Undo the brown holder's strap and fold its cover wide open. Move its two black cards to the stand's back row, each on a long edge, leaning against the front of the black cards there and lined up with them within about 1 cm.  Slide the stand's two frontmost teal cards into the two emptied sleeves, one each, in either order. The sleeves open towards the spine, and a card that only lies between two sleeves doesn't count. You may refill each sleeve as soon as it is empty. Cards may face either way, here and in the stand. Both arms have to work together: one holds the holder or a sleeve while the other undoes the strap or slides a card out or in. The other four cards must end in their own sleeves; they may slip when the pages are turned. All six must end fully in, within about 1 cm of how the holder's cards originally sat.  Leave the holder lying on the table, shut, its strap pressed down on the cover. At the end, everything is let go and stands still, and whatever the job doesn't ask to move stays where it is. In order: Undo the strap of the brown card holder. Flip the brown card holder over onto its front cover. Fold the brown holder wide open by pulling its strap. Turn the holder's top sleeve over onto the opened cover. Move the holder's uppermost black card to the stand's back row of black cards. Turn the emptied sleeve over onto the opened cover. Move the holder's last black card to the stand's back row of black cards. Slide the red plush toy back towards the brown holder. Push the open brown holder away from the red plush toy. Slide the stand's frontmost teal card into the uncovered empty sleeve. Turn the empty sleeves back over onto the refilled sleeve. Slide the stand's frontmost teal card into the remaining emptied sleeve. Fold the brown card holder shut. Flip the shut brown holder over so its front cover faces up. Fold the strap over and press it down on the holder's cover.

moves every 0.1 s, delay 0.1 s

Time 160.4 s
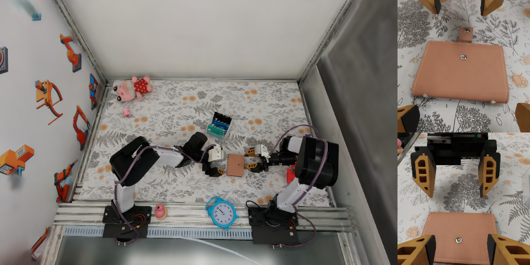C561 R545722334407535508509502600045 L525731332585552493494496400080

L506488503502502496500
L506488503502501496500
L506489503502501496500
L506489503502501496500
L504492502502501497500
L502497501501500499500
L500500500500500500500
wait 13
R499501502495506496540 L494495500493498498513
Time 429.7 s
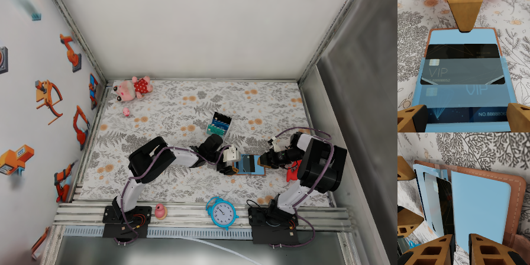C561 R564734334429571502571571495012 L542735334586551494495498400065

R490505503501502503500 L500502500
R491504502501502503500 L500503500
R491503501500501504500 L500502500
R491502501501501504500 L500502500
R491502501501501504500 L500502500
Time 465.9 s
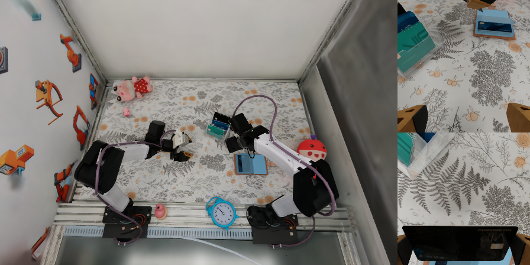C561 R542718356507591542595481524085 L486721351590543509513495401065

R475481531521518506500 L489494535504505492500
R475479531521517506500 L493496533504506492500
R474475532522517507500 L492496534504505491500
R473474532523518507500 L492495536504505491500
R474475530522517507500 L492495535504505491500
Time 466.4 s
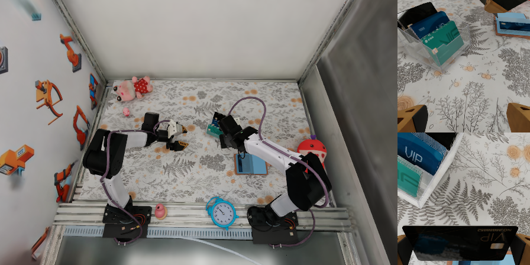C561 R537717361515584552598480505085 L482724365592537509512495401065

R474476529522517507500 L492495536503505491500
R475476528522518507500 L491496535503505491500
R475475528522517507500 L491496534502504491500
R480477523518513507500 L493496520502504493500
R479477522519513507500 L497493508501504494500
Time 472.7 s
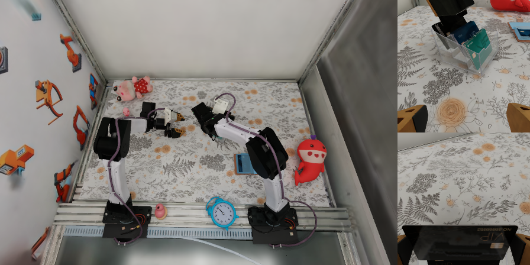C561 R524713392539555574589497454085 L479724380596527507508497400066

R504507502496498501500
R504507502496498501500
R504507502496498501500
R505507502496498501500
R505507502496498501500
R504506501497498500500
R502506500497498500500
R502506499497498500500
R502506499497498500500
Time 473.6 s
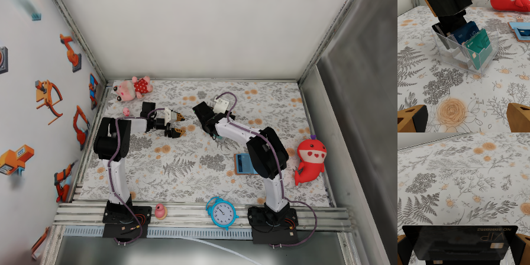C561 R525713393539556573589497455085 L479724380596527507508497400065

R502506499
R502506499
R502506499
R502506499
R503505499
R503505499
R503503499
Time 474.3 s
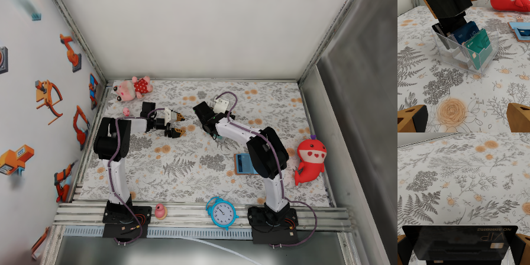C561 R525714393538558573590497456085 L479724380596527507508497400065

R502502498
R502502498
R502502498
R502502499
R502502498
R502501499
R502501499
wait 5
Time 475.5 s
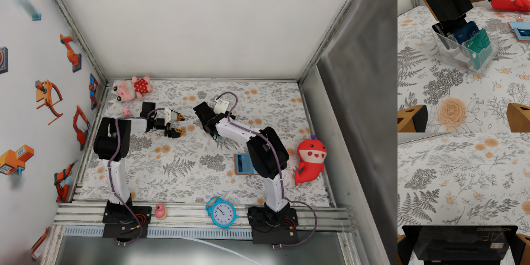C561 R525715393537558572590496457085 L479724380596527507508497400066

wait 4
R499502499
R499505499499500501500
R499508499
R499508499
R499510499499501501500
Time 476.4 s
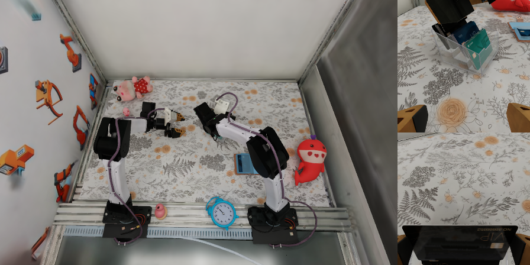C561 R526716392537559572590496457085 L479724380596527507508497400066

R499511499498501501500
R499512499
R499512499
R499511499
R499510499
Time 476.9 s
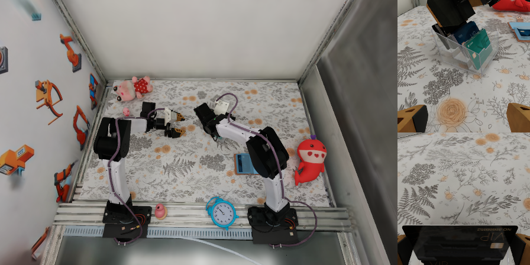C561 R525717392537559572590496457085 L479724380596527507508497400066

R499510499
R500509499
R500509499
R499510499
R499509499
R499509500
R499509500
R500509500
R499509499
R499508500
R500508500
R500508500
R499508500
R499508500
R499508500
R500508500
R499508500
R499507500
R499505500
R499504500
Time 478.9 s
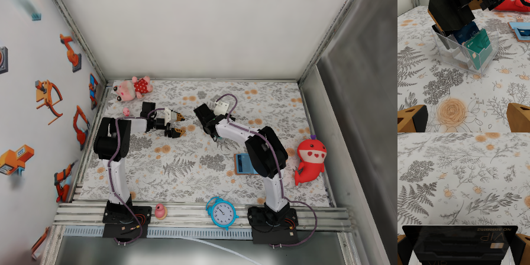C561 R526719392537560571590496457085 L479724380596527507508497400066

R499504500
R500504500
R500503500
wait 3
R499503500499500500500
R499505499498499500500
R499504499
R499504499
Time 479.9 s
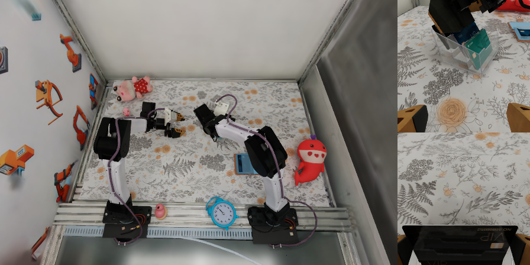C561 R525720392537561571590496456085 L479724380596527507508497400066

R500503500
R500503500
R500502500
R500502500
R500502500
R500502500
R500502500
R500502500
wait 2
R500501500500500500514
R500498501501500500509
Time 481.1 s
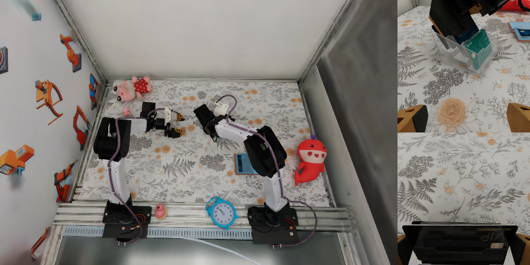C561 R525721392536561570590496457086 L479724380596527507508497400066

R500497501501500500507
R500497500
R500497500
R500497500
R500497501
R500497500
R500497501
R500497501
R500497500
R500497500
R500497500
R500497501
R500497501
R499492501502500501500
R499486502503500503500
R499482502504500503500
R498477502505500504500
R498477502505500504500
R499478502505500504500
R498478502505500504500
R498478502505500504500
R499478502505500504500
R499478502505500504500
R499478502505500504500
R499478502505500504500
R499478502505500504500
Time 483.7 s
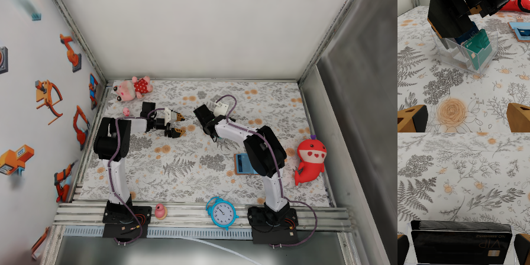C561 R525721392536561570590496457092 L479724380596527507508497400066

R499480502504500503500
R499485501503500502500
R500494501
hold
hold
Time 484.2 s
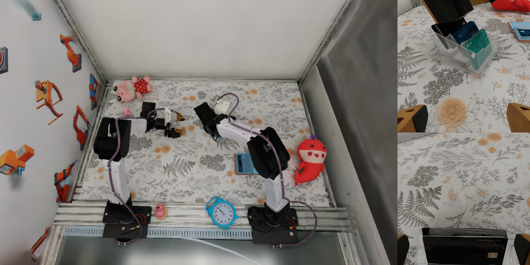C561 R525716392535560572590500457092 L479724380596527507508497400066

hold
R499487487
R498475473
R511476465498502501500
R524484461495504502500
R535497461491506501500
R528508470490505500500
R530511472489505500496
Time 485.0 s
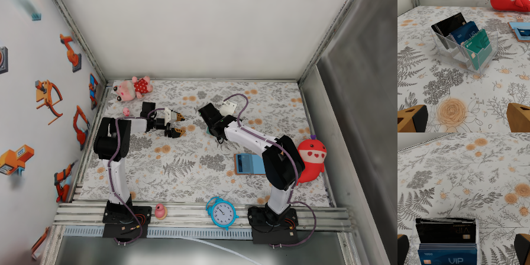C561 R531706381534562571589504454092 L479724380596527507508497400066

R534510470489506501500
R539508465488506502500
R530505472491505502500
R529505472491505502500
R531508470489505502500
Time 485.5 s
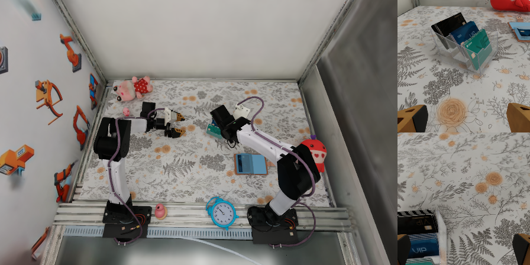C561 R542705373535568564585505448089 L479724380596527507508498400066

R538510464487506502500
R530507471489505502500
R529507470489505502494
R530509468488504502494
R537510463487505502500
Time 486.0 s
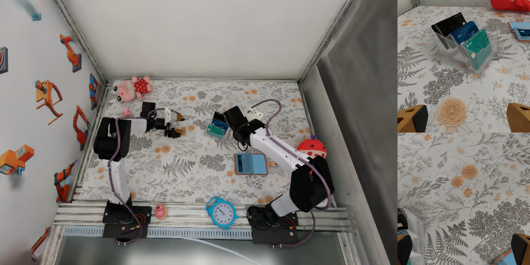C561 R554704364535575557581506442084 L479724380596527507508498400066

R529508469488504501500
R527507469488503501500
R528509467487503501500
R535510462485504502500
R527509468487502501500
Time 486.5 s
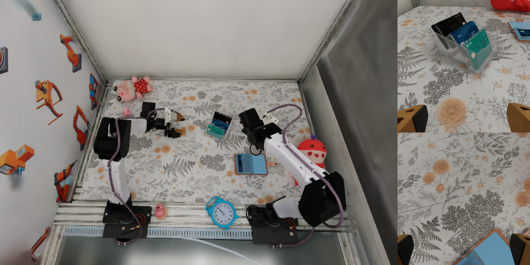C561 R567703354536580548575505435084 L479724380596527507508498400066

R525513468488502501500
R526519466488503501500
R525520468489503501500
R526517468490504502500
R526517468490504503500
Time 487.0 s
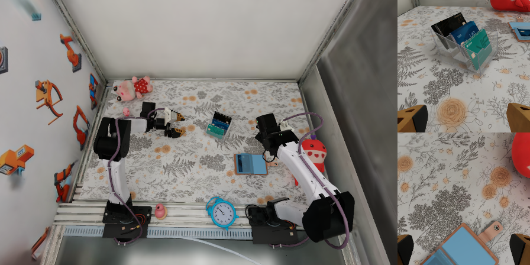C561 R578705345536584541570504429084 L479724380596527507508498400066

R523516471491504502500
R523517470490504503500
R524518469490504504500
R521517471490503503500
R521517469490502504500
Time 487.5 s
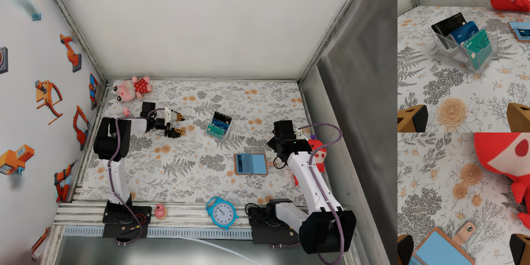C561 R590709335537587533561504421084 L479724380596527507508498400066

R522518469491502504500
R520517472491502504500
R518517473491501505500
R516516476492500505500
R517517475492501505500
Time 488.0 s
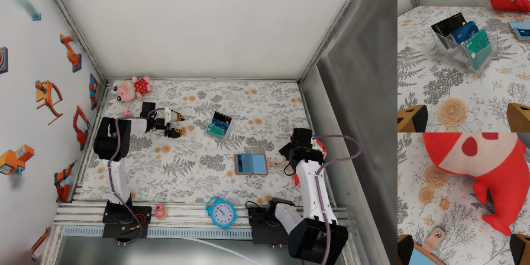C561 R600712326537589526553503415084 L479724380596527507508498400066

R508513483494499505500
R505511488495498505500
R504510489496498505500
R505511488496499504500
R504510490496499504500
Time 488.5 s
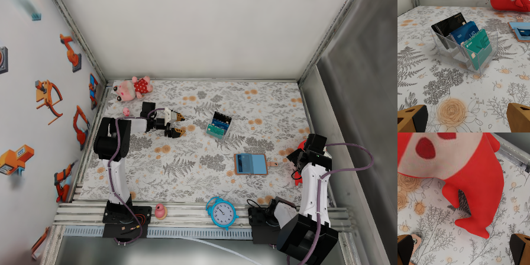C561 R606714320535591521549501413084 L479724380596527507508498400066

R502509493497498504500
R502509494497498504500
R502509494497498503500
R502509495497499503500
R501509495497499504500
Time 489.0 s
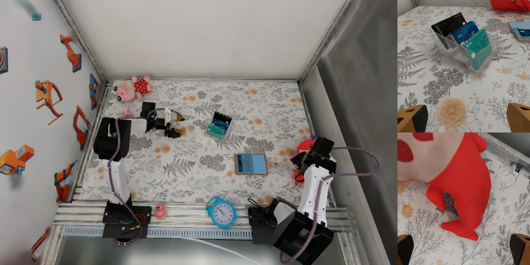C561 R609715317534592519548500412084 L479724380596527507508498400066

R499508497498498504500
R497508499498498503500
R496508500498498503500
R496508500498498503500
R495508500498498503500
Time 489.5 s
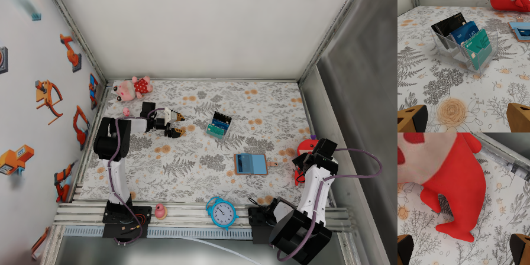C561 R610715316534592519547501412084 L479724380596527507508498400066

R495508500498498503500
R495508500498498503500
R495508500498498503500
R495508500498498503500
R496507500498498503500
R497505500498499502500
R498503500
R499502500
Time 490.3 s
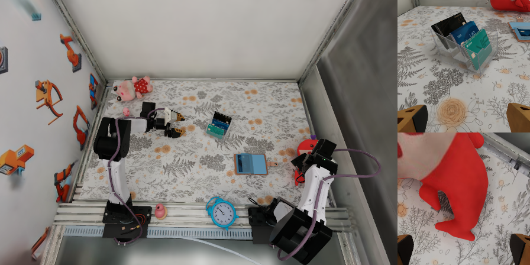C561 R609717316532593518548501412084 L479724380596527507508498400066

R499502500
R499502500
hold
R499502500
hold
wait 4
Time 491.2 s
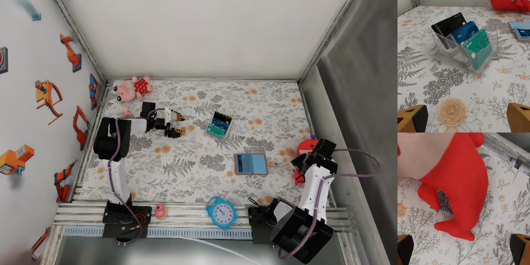C561 R609717316532593518548500412084 L479724380596527507508498400066

R499514502500500500494
R498525504500500500494
R498532505
R501521507
R504514508504502498500
R506511508504502497500
